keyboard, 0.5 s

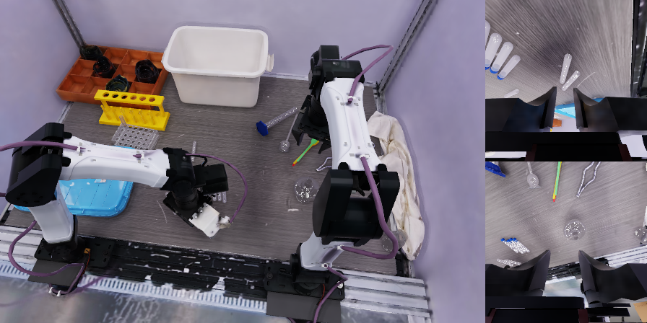R 173 623 446, 12 96 24, 89 0 -45, 51. L -172 776 351, -7 99 9, -62 3 -79, 29. Camera 828, 0 85 53, 100 0 0

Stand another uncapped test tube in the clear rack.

R> x1 L> d12 f3 s6 i2 e5 j3
